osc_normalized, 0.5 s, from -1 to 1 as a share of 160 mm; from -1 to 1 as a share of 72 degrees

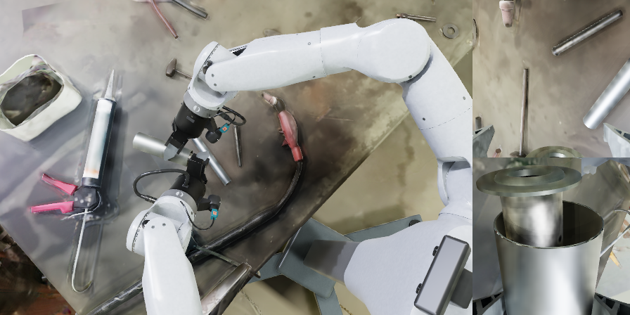R 564 2 172, 20 71 -67, -12 70 70, 40. L 488 -9 176, 12 -70 -71, -12 70 -71, 61. Camera 340 89 1055, 9 -17 -98, -87 -49 0

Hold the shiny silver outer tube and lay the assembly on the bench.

[0.000, 0.000, 0.000, 0.000, 0.000, 0.000, 1.00, 0.004, 0.005, -0.021, 0.028, -0.163, 0.167, 1.00]
